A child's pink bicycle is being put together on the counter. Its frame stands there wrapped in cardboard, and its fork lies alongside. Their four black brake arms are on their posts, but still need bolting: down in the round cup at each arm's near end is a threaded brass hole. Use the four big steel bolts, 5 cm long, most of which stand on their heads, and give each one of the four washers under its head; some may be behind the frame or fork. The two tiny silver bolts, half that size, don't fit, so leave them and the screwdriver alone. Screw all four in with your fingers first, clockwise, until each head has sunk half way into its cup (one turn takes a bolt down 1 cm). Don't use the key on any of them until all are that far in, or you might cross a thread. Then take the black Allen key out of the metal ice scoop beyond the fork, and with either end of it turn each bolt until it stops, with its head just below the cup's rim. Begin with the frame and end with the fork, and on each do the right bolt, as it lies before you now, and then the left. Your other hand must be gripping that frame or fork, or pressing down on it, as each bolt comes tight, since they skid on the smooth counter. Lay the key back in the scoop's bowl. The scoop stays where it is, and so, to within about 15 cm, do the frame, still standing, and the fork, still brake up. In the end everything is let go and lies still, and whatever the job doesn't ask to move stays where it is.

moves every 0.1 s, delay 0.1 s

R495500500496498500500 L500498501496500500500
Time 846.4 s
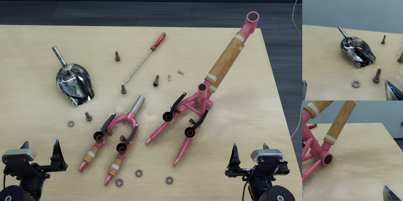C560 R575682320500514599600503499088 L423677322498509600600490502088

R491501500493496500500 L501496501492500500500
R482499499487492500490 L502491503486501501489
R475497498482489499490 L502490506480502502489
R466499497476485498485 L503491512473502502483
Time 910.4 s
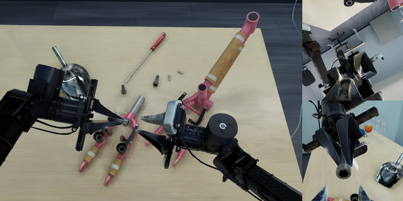C560 R493645318403501525525498597035 L483646322590543500522452585012

R484498504508500502500
R486497505506500501500
R488496505503501501500
R494498504
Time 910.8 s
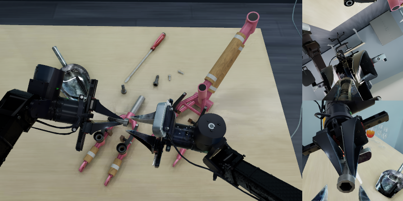C560 R488645320403498523523491597035 L483646322590543500522452585012

R498499502
R500499501500501500466
R500500501500501500466
R499500501500500500480
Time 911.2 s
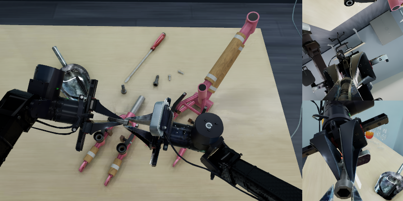C560 R487645320403498524525491597020 L483646322590543500522452585012

R499500500500500500482
R499500500500500500482
R500500500500500500482
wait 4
L500500500501500500517
L500500500501500500517
L500500500500500500513
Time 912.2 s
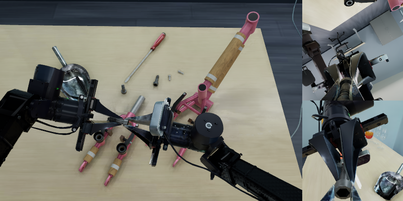C560 R487645320403498524524491597020 L483646322590543500523452585025

L499499500
hold
hold
hold
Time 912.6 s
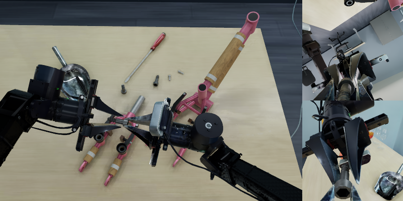C560 R487645320403498524524491597020 L483646322590543500523452585027

R507500499 L494497501
R514500497 L489495500
R518505499504502494490 L481492500
R518510503507504488490 L476491499
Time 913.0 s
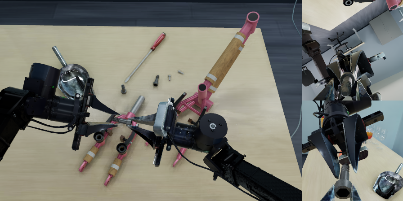C560 R491644320403498526526489596020 L479644323590543501522452585027

R511517511513505478490 L480492498
R504520518519506470490 L485495497
R503523521524504463490 L493498497
R505529520525501458490 L498500498
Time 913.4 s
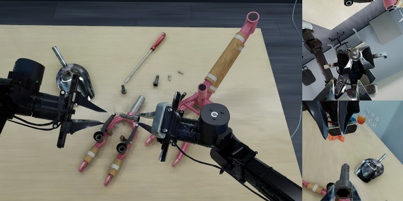C560 R494649326409522534523459588020 L473641323590543501522452585027

R508531517525495454490
R511531516525490451490
R514530513524484450490
R516529511523479449490
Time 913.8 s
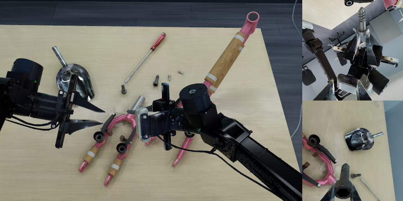C560 R497657334428558539482430569020 L473641322590543501522452585027

R518527508520473449490
R519525507517470450490
R520524505513466451490
R520523503510464452490
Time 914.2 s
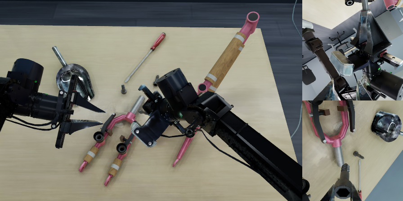C560 R502664339459583536423447535020 L473641322590543500522452585027

R521521502506461454490
R521520502503460455490
R522519502499458456490
R522518501496457456490
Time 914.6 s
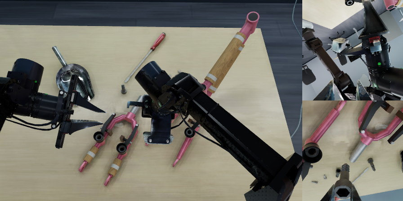C560 R506670343491595531401494487020 L473641322590543500522452585027

R521515500494461461490
R520512499493465466490
R517508498493474475490
R515505497494481481490
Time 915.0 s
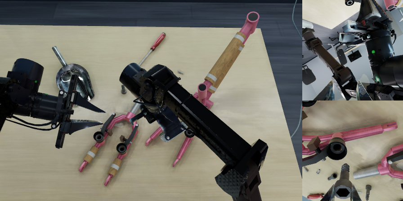C560 R510675345515595527420528446020 L473641322590543500522452585027

R511502496496490488490
R508500496498496493490
R507500496498498495490
R507500496498499496490
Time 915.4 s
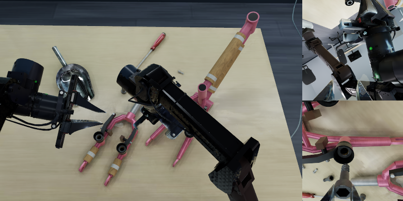C560 R511675345519594527427532440020 L473641322590543500522452585027

R507501496498499496490
R507501496499500496490
R505501498499500497490
R503500498
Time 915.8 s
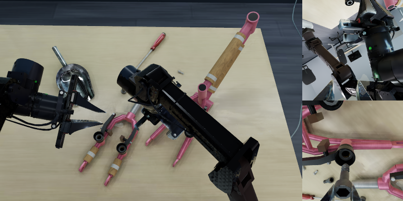C560 R512676345522594526428533439020 L473641322590543500522452585027

hold
hold
hold
R501504501501501501490
R503509502501503501490
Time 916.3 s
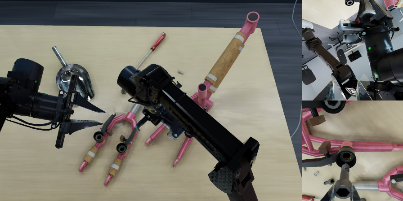C560 R513676344523594525429534439020 L473641322590543500522452585027

R503513505502503502490
R504514508503503503490
R504514508502502503490
R503514508502501502490
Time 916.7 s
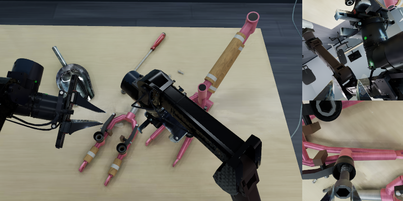C560 R515683346523594525426534441020 L473641322590543500522452585027

R502512506
R502510504
R501506503501503502490
R500503502502506503490
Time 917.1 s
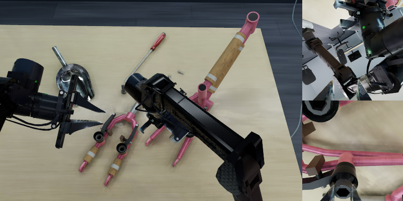C560 R516687347523594526426534442020 L473641322590543500522452585027

R500502501504517506490
R501502501506527509490
R501502501509541513490
R500503500512551515490
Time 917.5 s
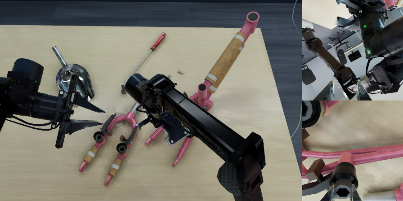C560 R516687347523594527410531468020 L473641322590543500522452585027

R500503500513557517490
R501502501514560517490
R501503501514560517490
R501502501514560517490
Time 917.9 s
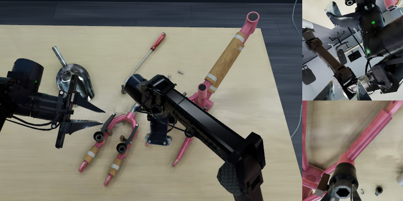C560 R516687347523593527409511540020 L473641322590543500522452585027

R500502501514561517490
R500502501514561517490
R501502501514561517490
R501502500514560517490
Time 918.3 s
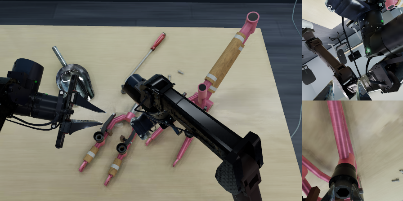C560 R516688346525593526460485590020 L473641322590543500522452585027

R500502500514561518490
R500502501514561518490
R500502501513561518490
R500502500513561518490
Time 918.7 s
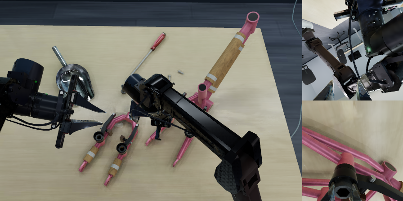C560 R516688346525593526534467588020 L473641322590543500522452585027

R500502500513561518490
R500502500514561518490
R500502500513560518490
R500502500513560518490
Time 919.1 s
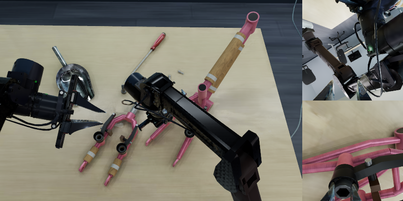C560 R516689346525594524588468534020 L473641322590543500522452585027

R499502500512555516490
R499502500511550515490
R500502500508537511490
R500502500506527509490
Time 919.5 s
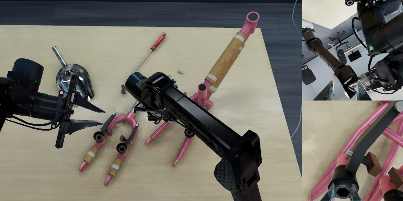C560 R515689347524594524595482474020 L473641322590543500522452585027

R500502500503515505490
R500501500501507503490
R500501500500503502490
hold
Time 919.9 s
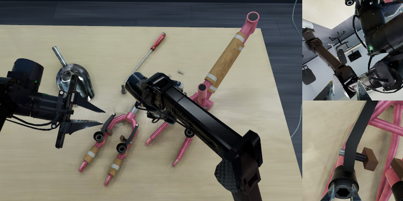C560 R515689347524594524592487463020 L473641322590543500522452585027

hold
R500501500501507503490
R499501500502513505490
R499501500505526508490
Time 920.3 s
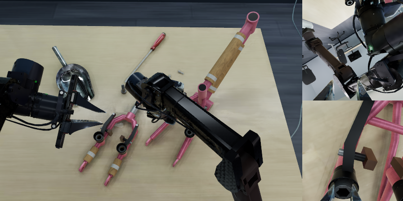C560 R515689347524594524589489456020 L473641322590543500522452585027

R499501499508535511490
R499501499511547514490
R499500500512554516490
R499500500513558517490
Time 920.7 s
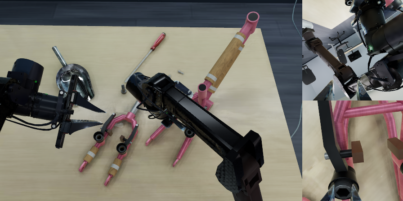C560 R515689347523594524555508417020 L473641322590543500522452585027

R500500500513558517490
R500500500514559517490
R500499500514559517490
R500499500513553515490
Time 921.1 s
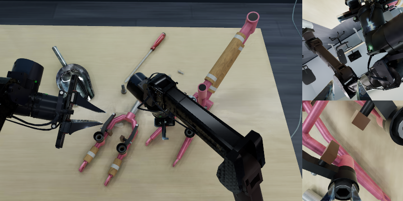C560 R516689348522594525483528406020 L473641322590543500522452585027

R500499500511547514490
R500498500509535510490
R500498500506525507490
R500498500504514504490
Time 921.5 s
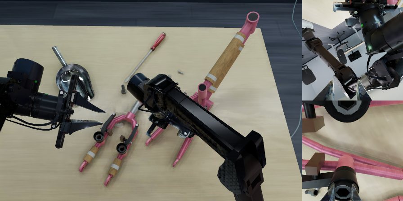C560 R516689348522594525439533428020 L473641322590543500522452585027

R499498500502506502490
R499498500501501501514
R499498500501500500506
hold
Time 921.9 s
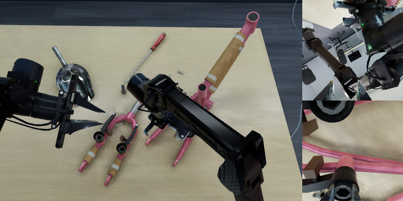C560 R516689348521594526435533431024 L473641322590543500522452585027

hold
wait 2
R499492499
R497484497
R491476497503498504510
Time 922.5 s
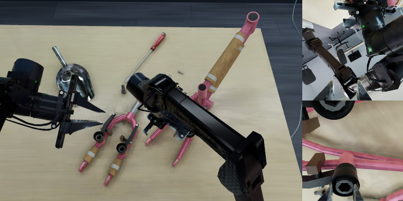C560 R515685348521594527435534432024 L473641322590543500522452585027

R486474498504495507510
R480481512508479508507
R474489524512464508500
R473498530513451501500
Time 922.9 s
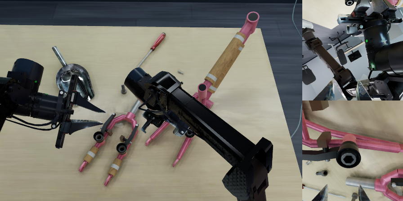C560 R510679350507592538448536422035 L473641322590543500522452585027

R473499530513444494500
R475499528514441487500
R475499525515440483500
R476501523517441480500
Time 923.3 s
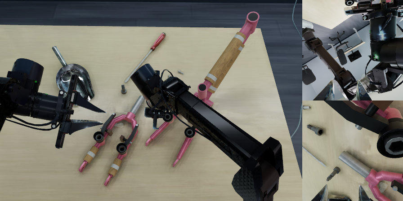C560 R502681360488587549513550414035 L473641322590543500522452585027

R478503522518442478500
R478508521519443476500
R478509520520444475500
R478509518522445474500
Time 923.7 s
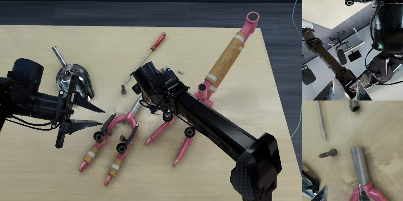C560 R495684366476581553575550457035 L473641322590543500522452585027

R478510518523445474500
R478511517525446473500
R478512516526447473500
R477515517524454476500
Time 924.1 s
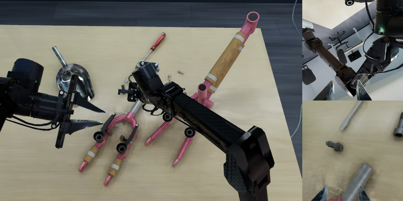C560 R490690371466577555594523526035 L473641322590543500522452585027

R476517519522459480500
R480515519514475489500
R483509518508488497500
R488500512505495502500
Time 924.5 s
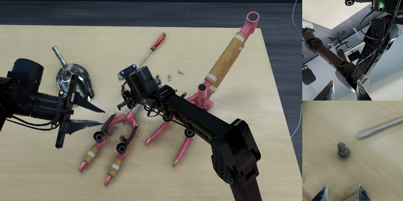C560 R484699376462575555581499558035 L473641322590543500522452585027

R492496506503497503500
R494494504502498503500
R494495503502498502500
R494495502502498502500
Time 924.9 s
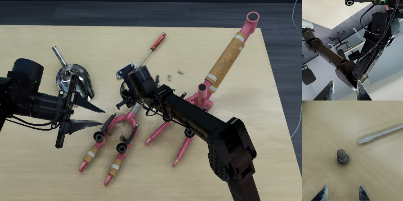C560 R484699378461574555581499559035 L473641322590543500522452585027

R494496502501498502500
R495497502
R497498501
hold
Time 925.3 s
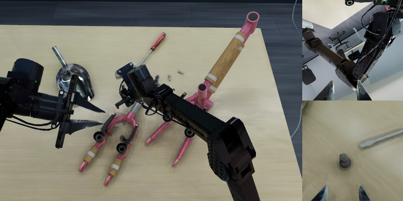C560 R482698378459573555580499560035 L473641322590543500522452585027

hold
hold
R496504504
R492508509
R490514512500500500495
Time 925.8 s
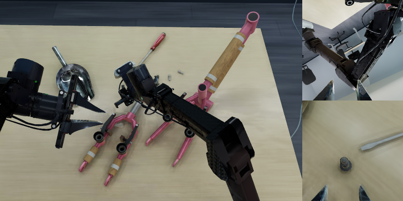C560 R481699380459572556580499560035 L473641322590543500522452585027

R488517513500500500495
R489517513
R490516512
R492513510
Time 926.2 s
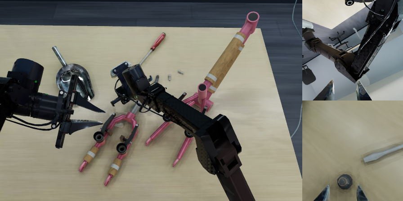C560 R477706385459572556580499560031 L473641322590543500522452585027

R493512509
R496507504
R500503500
R501501499499500499470
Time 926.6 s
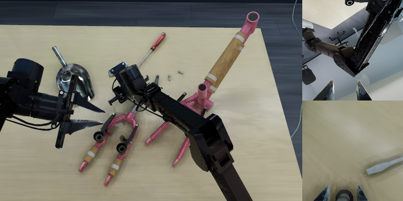C560 R475709388459572556580499560031 L473641322590543500522452585027

R501500499499500499470
R501500499499500499484
R501501499499500500490
R501501499499500500490
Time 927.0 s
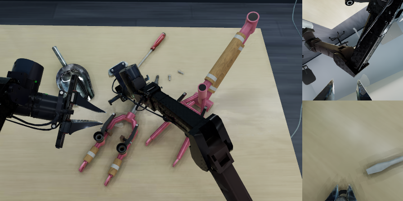C560 R475709388459572556580499560012 L473641322590543500522452585027

R500501499500500500490
R500493499 L500501499506502500500
R500484499 L500502499512503501500
R500466499 L501503498525507502500
R499449501500501501490 L501504497535510503500
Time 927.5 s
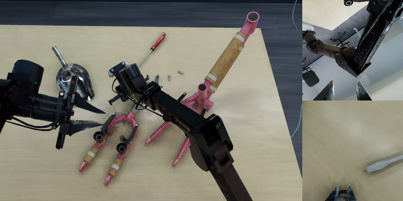C560 R475706387460574554580499560012 L473641321590543502526442577027

R500438493494504509490 L500506498545512505500
R502438482487508517490 L500507500552514507500
R505446465474514528490 L500505501557514508506
R507450456465519536490 L500504503559514509506
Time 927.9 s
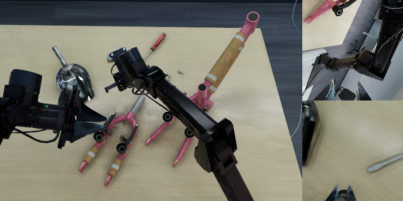C560 R475685382451573548583522551012 L474643319589545512541413527029

R509453448457522538490 L500501504559514509505
R510455444453522537490 L500500505560513510500
R512458440450521533490 L500498505560512511500
R513458438449520530490 L499495505560511512500
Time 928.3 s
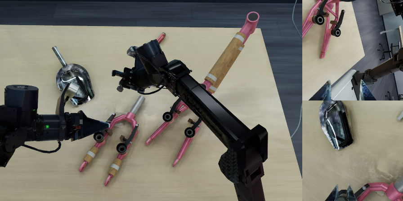C560 R480668362430568524570572499012 L474644318587541526549424458033

R516459436448518526490 L500493506560510512500
R517461435447516524490 L501492506560508513500
R516467441450513520490 L507493509552505511500
R515471448455510516490 L512493512544503509500
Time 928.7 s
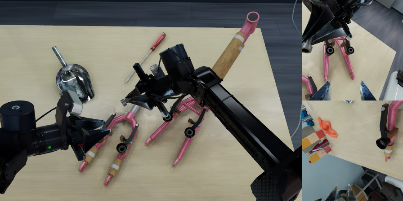C560 R487653340416554503542568439012 L476643318586532539547477415033

R511479462466506511490 L515496515526500505500
R508484472476504508490 L515498515513498502500
R504492485487501504490 L508498512505497501500
R501495493494500502490 L501497508503497500500
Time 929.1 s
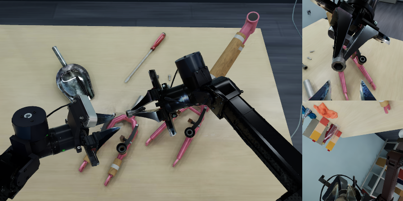C560 R490648329411545493531548418012 L482644321586528543546497411033

R500497497 L498496506503498500500
R500497498 L499495505503498499500
R500496498 L499495504503498499500
R500496498 L499495504503498499500
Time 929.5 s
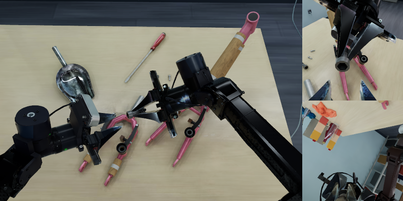C560 R490648329411545492531547417012 L482644321586527544546498411033

R500497498 L498497503
L499499502
hold
hold
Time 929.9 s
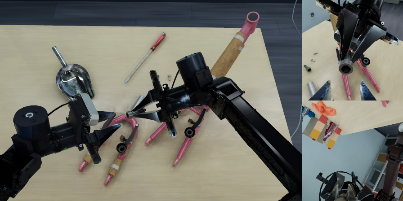C560 R490647329411544491531546417012 L481643322585526545547499412033

hold
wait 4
L505501503500501499500
L509503505501502498500
L513504507501502497500
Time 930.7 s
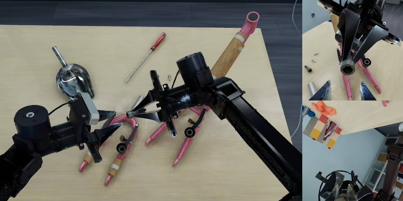C560 R490647329411544492531546417012 L483644323585525545547499412033

L514504507501502496500
L513502506501502497500
L512501505
L507500503
